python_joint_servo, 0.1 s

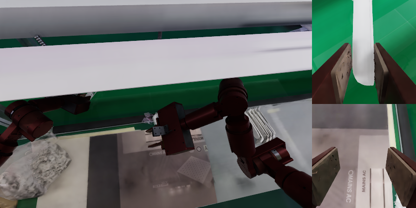R joints 149 -86 -110 -104 57 109 -41, 387 -60 144, 0 63 -77, 100 1 0, 44. L joints 32 81 -43 -82 -24 61 -11, 646 201 28, 52 -37 -77, -57 -82 1, 18. Base. Head -10 64. Camera 273 -14 655, 42 -15 -89, -17 -98 8
right.servo_j([2.598, -1.497, -1.919, -1.816, 0.999, 1.907, -0.710])
right.gripper.move(0.044)
left.servo_j([0.567, 1.415, -0.754, -1.435, -0.412, 1.070, -0.198])
left.gripper.move(0.018)
base.move(0.000, 0.000, 0.000)
head.move(-0.176, 1.117)

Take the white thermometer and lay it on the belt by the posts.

left.servo_j([0.579, 1.418, -0.749, -1.405, -0.406, 1.035, -0.191])
left.gripper.move(0.000)
